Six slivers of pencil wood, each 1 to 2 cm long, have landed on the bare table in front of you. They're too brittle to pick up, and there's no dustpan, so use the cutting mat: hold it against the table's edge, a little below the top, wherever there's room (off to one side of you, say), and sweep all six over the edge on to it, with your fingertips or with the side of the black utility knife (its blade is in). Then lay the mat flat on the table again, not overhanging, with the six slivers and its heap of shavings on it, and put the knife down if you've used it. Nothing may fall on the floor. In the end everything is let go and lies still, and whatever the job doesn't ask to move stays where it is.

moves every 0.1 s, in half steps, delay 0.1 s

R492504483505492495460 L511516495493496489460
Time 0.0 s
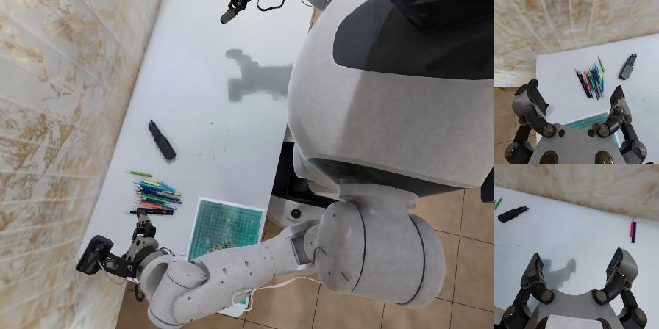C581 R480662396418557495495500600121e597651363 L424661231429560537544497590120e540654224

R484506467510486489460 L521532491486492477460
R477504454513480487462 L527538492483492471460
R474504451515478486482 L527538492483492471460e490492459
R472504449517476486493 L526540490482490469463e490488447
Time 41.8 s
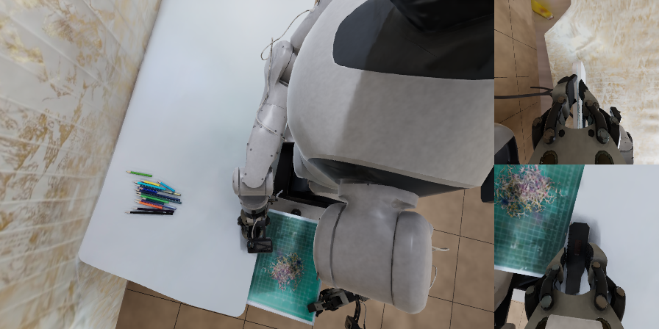C581 R510709223504578437400501495036e531649338 L551711166409511460487401504002e586641233

R559498505500462502465
R559498507500462502490
R539478507500478500490
R517458504498494500490
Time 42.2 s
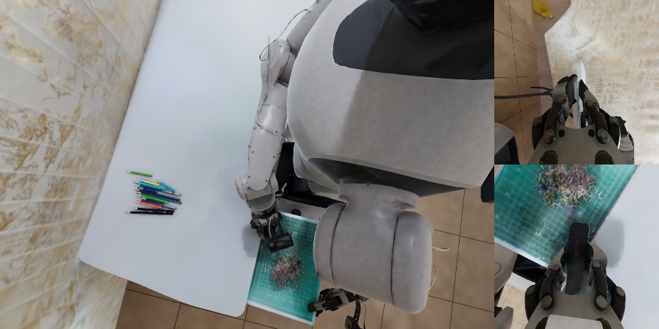C581 R522709225520578441405501469035e529648339 L551711166409511460487401504002e586641233

R493444539499510502490
R474440580500522502490
R466440600500524500490
R467442602498524500490
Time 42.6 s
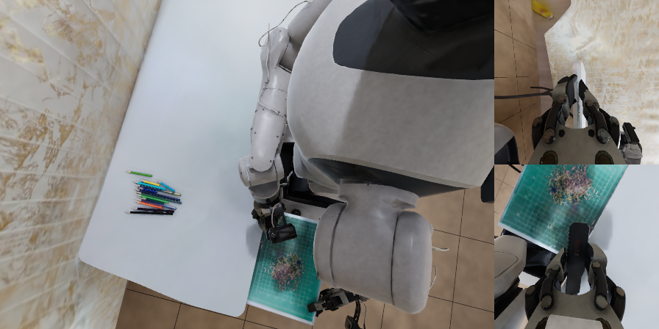C581 R521698234515578439403501477035e529649349 L551711166409511460487401504002e586641233

R477466561499514502490
R491490523
hold
hold
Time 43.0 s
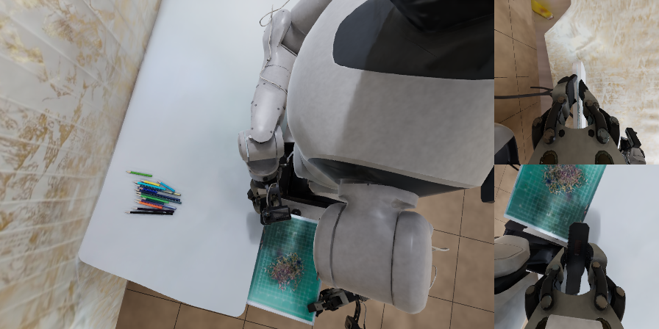C581 R518692244509578438401500485035e531650361 L551711166409511460487401504002e586640233

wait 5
R499500521 L506486499501502506498
R497502542 L514472497503502512498
R494504553 L495472495504504516498
R492504553 L473478498506508517498
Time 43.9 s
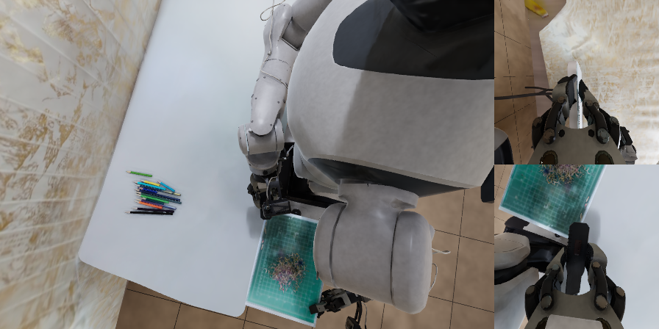C581 R517692250509578438401500485035e532650365 L551707166408505461494400503002e587640231

R485508559500504500490 L450492508507514513498
R480514564500506500490 L438498508505514511498
R477518567502506500490 L431494502503512512498
R485512542e519498530 L457496500502508508498
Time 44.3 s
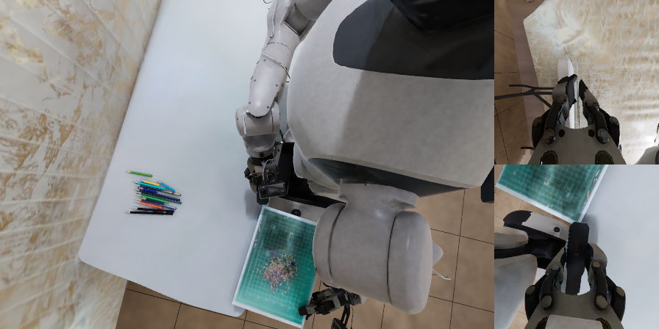C581 R515694262508578437401500487035e534648376 L540704167405497469504400498002e588639225

R478516536500506500490e522500526 L459494501502506508498
R473524541498510500490 L447492502502508510498
R466534555502512500490 L431490504505510511498
R480524538501508498490 L457492500501506506498
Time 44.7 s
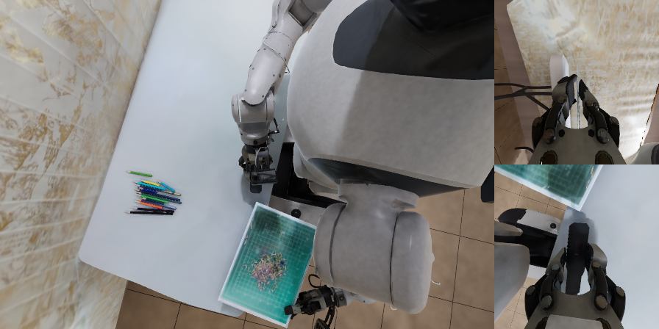C581 R509697270504577437400499492035e538647382 L529703168404491475510401496002e584641224

R481520531502506500490 L466494502501504506498e483512508
R477522532500508500490 L459496501503504505498e477516507
R472532539500510500490 L441492504502504510498
R476534538502508500490 L435494505503504512498
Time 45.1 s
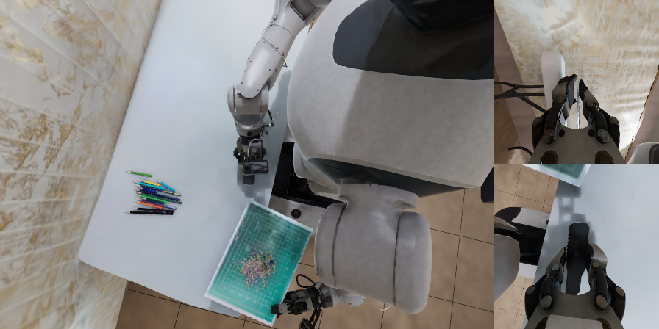C581 R504701277501577437400499498035e540646387 L519702170403487480515401493002e581644224

R478536538501508498490 L432496506505506511498
R485522524 L458498504503504505498
R494520512 L489500498
R500520500 L505502497
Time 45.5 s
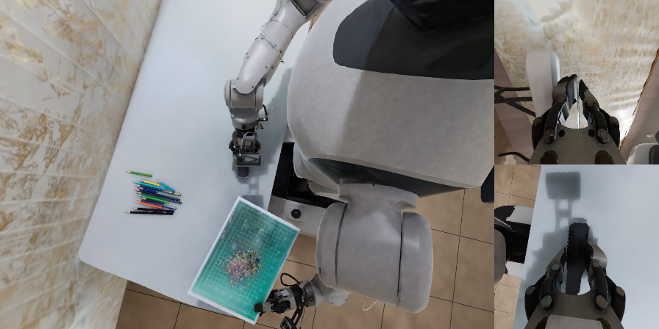C581 R501707283499578437400500502035e542645390 L507701171403481483521403490002e576646223

R504516499500500500514 L484498502499498494498
R506508499500500500514 L463496507495498489498
R503502497500500500525 L446488515491500486498
R503500497500498500516 L440488516490500482498e515496548
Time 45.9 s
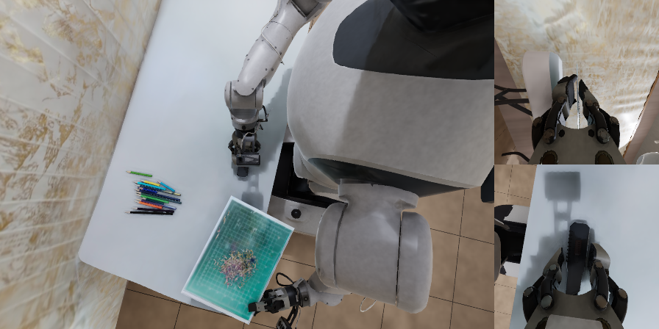C581 R500709283498578437400500503049e542645389 L501701172402487482515401493002e578645226

R503500497500498498508 L438484517490500482498e506500552
R503480497 L446482505491496488498
R500460500 L450482506491498490498
R495438505e507496511 L457492508493498487498
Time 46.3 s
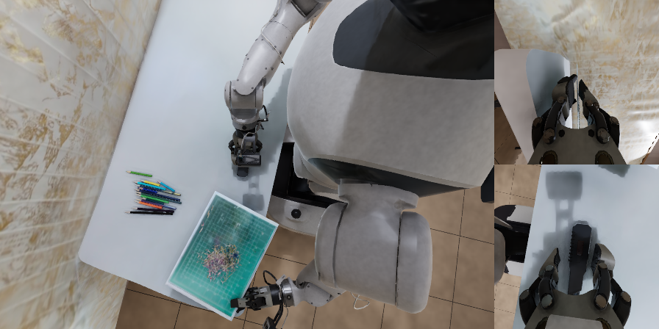C581 R501706283500578437400501502061e542645390 L488699175401498483502400499002e580645233

R492432516e508492515 L461496509493500489498
R494448512 L474496504494500493498
R495454522 L476504504494498491498
R492446535 L472514504493498487498
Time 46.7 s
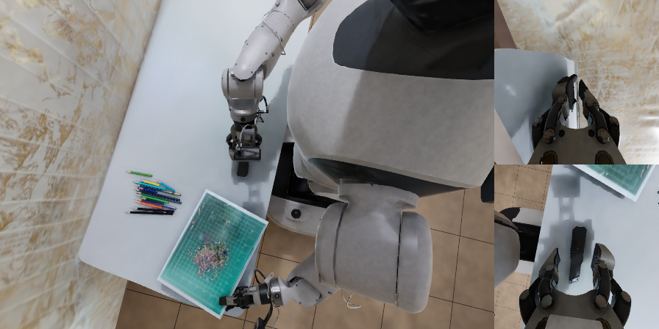C581 R501694285500578437400501502061e542643392 L481699177402506483494400504002e580645236

R488460529 L479508505496500491498e504498491
R493484514 L490508500496500491498e513494487
R499498504 L498518500492500485498
L500508500494502483514
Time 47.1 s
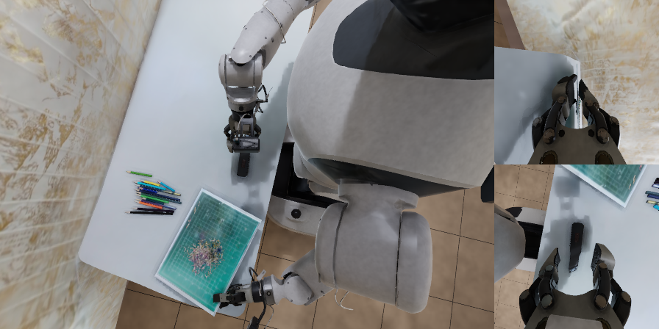C581 R499688289499578437400501502061e542640396 L477702178402513483485401507002e581644235

L500494502498506484510
L502490501501510479520e532478472
L501492504502514475514e534476461
L499490504500518473522
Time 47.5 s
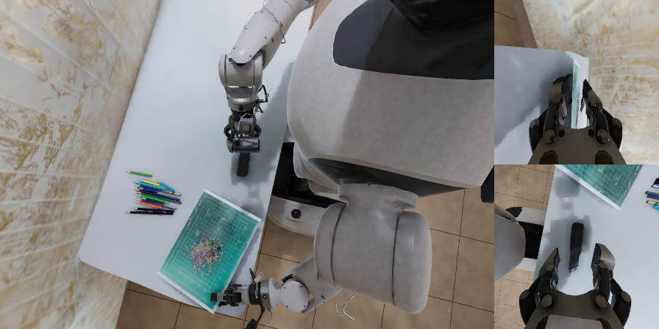C581 R499688289499578437400501502061e542640396 L476702179405528488471405508020e584642233

L497492505502518473515
L493496504501516471518
L491500504499516471512
L493504506502518473511
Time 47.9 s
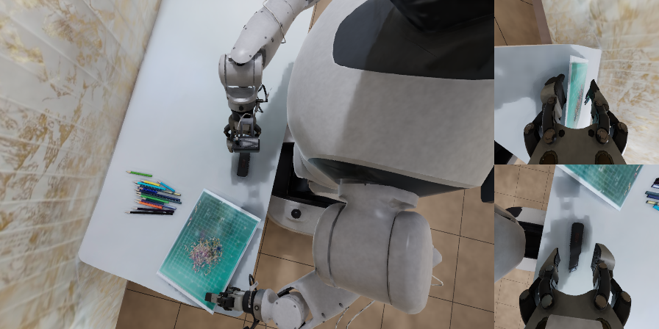C581 R499688289499578437400500502061e542640396 L474701181412548500453413511045e587639224

L497510505501518471505
L499514502501518469500
L499516504501518471500
L499516502502518473500
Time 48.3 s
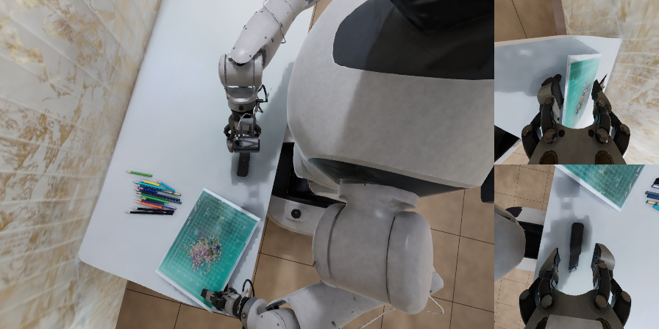C581 R499688289499578437400500502061e542640396 L474704183426566512436425516053e585637213

L500518502501516471500
L514510489500510484500
L526502480
L544504467
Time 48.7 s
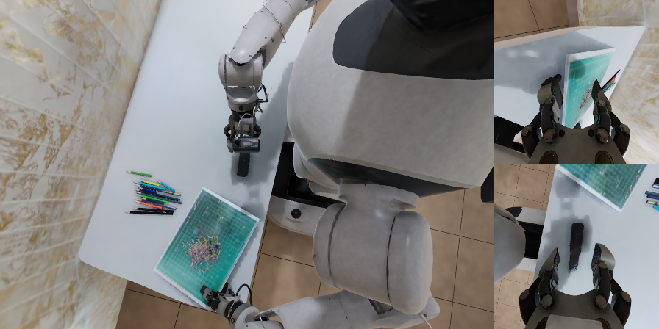C581 R499688289499578437400500502061e542640396 L474706183437575520428434522053e582635204

L549502462
L547492464
L544484467e522486507
L526488480e514494507
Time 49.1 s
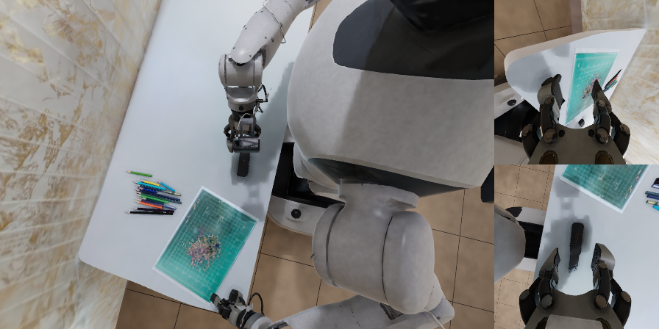C581 R499688289499578437400500502061e542640396 L483704178438576520428435522053e586632203

L513482487
L508474492
L508474490
L508480492
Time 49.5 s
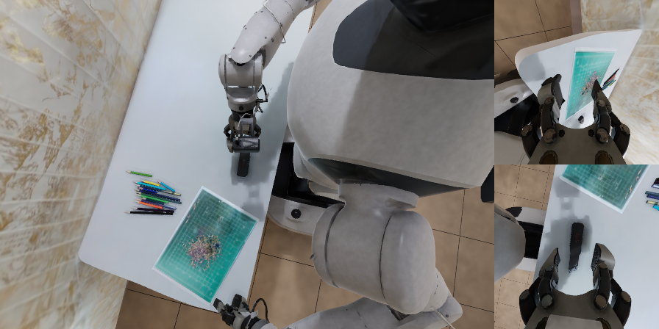C581 R499688289499578437400500502061e542640396 L485700176438576520428435522053e588631204

L509484494
L507486494
L506488492
L506488492
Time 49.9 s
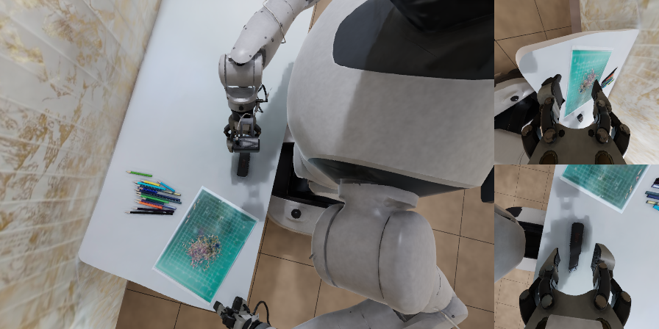C581 R499688289499578437400500502061e542640396 L485697176438576520428435522053e589629204

L506488492
L507490494
L507494494
L505498495
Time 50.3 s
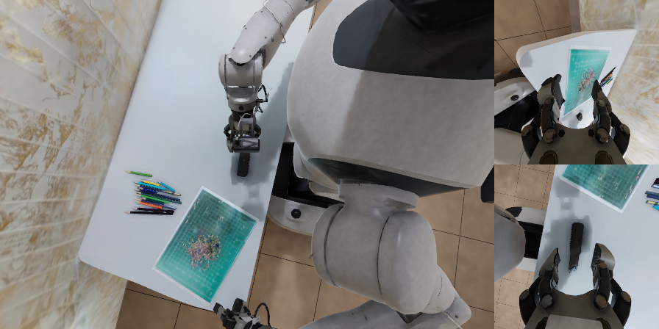C581 R499688289499578437400500502061e542640396 L485694175438576520428435522053e590629204

L505502495
L505502495
L505502495
L505500495
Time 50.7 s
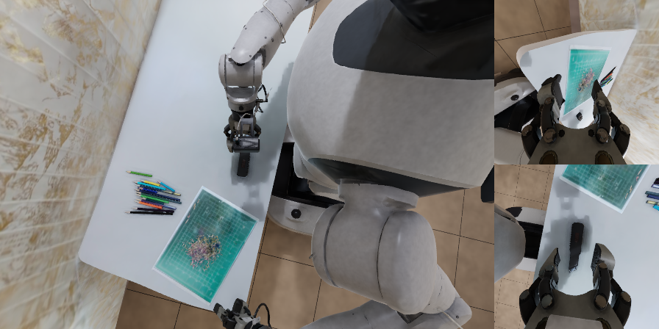C581 R499688289499578437400500502061e542640396 L486694175438576520428435522053e590629204

L505500495
L503502497
L503502497
L503500497
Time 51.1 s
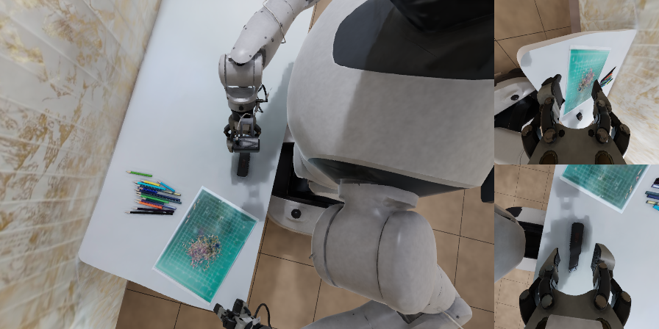C581 R499688289499578437400500502061e542640396 L486694175438576520428435522053e590628204

L503500497
L503502497
L503502497
L503502497
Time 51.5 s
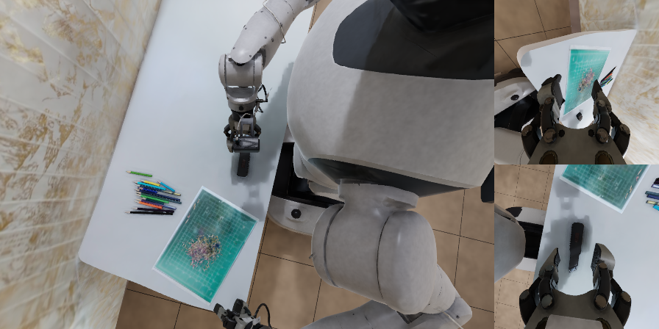C581 R499688289499578437400500502061e542640396 L486694175438576520428435522053e590628204

L503502497
L503500495
L503500497
hold
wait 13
done
